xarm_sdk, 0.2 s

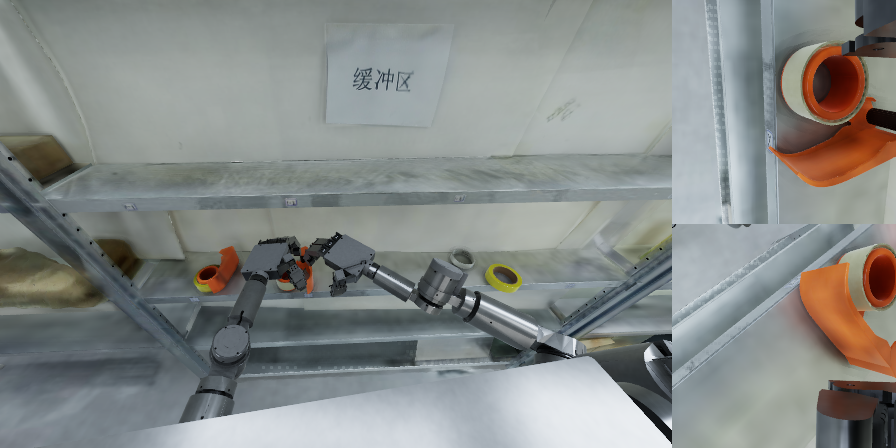R 478 -46 137, 10 26 -96, -95 -26 -17, 95, tips -59 -41 149, -90 -152 147, -64 -168 144, -6 -90 63. L 504 60 137, -5 -40 -91, 96 24 -15, 110, tips -60 55 144, -86 178 129, -65 205 126, -11 105 32. Base. Head -8 40. Camera 53 -6 692, 76 -11 -64, -14 -99 1
right.set_servo_cartesian([478.2, -45.8, 136.8, -170.0, 12.7, -72.7])
right.set_gripper_position(653)
right.move_thumb(-59.0, -41.3, 148.9)
right.move_index(-90.4, -151.6, 147.1)
right.move_middle(-64.4, -168.5, 144.4)
right.move_ring(-5.7, -89.9, 63.5)
left.set_servo_cartesian([503.9, 59.6, 137.5, -170.5, 21.9, 107.4])
left.set_gripper_position(726)
left.move_thumb(-60.4, 55.0, 144.4)
left.move_index(-86.2, 177.9, 129.4)
left.move_middle(-64.7, 204.6, 125.5)
left.move_ring(-11.1, 104.8, 32.1)
base.move(0.0, 0.0, 0.0)
head.move(-7.7, 39.9)

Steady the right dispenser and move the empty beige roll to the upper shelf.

right.set_servo_cartesian([478.4, -46.0, 136.7, -169.9, 12.6, -72.7])
right.set_gripper_position(661)
right.move_thumb(-59.1, -41.6, 148.8)
right.move_index(-90.0, -151.0, 147.1)
right.move_middle(-64.1, -167.8, 144.4)
right.move_ring(-5.7, -90.0, 63.9)
left.set_servo_cartesian([504.0, 59.8, 137.5, -170.5, 22.0, 107.3])
left.set_gripper_position(738)
left.move_thumb(-60.4, 55.2, 144.3)
left.move_middle(-64.7, 204.5, 125.6)
left.move_ring(-11.1, 104.8, 32.2)
base.move(9.3, 4.0, 0.1)
head.move(-7.6, 39.8)
